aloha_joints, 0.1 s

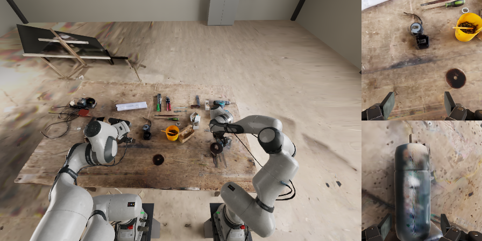R joints 132 -52 -123 -108 -55 101 91, 513 -344 44, -35 -26 -90, -75 -50 43, 78. L joints 2 -56 4 -163 -1 131 17, 365 330 354, 40 -3 -91, -19 -98 -5, 77. Camera -117 -15 1149, 63 1 -78, 0 -100 -1
[0.042, -0.978, 0.061, -2.853, -0.020, 2.285, 0.292, 0.86, 2.306, -0.902, -2.155, -1.888, -0.959, 1.771, 1.595, 0.88]

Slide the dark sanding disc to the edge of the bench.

[-0.023, -0.803, 0.069, -2.843, -0.008, 2.377, 0.393, 0.79, 2.279, -0.880, -2.116, -1.896, -0.927, 1.747, 1.574, 0.87]
